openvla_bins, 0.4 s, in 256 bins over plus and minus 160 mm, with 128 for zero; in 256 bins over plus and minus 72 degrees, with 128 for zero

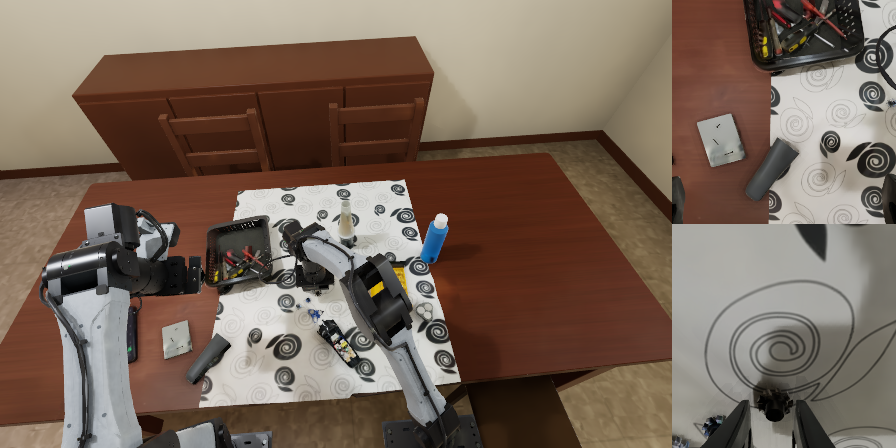R -53 189 943, 4 63 77, 100 -7 1, 22. L -318 109 651, -1 21 98, 100 -8 3, 97. Camera 876, -3 -62 -78

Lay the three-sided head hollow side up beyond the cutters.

149 113 104 130 123 123 60 128 128 128 128 128 128 255
